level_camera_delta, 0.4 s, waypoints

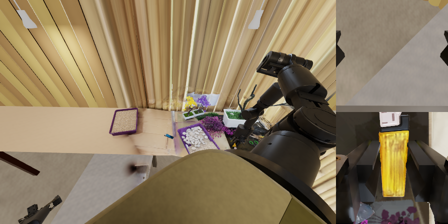R 518 777 498, -1 100 1, -98 -1 17, 22. L -657 787 135, -45 69 57, 80 2 60, 77. Base. Head -34 41. Camera 795, 0 67 75, 100 0 0

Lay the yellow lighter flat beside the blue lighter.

R499480497499500500495 L500500500500500500500 B500500500 E500500
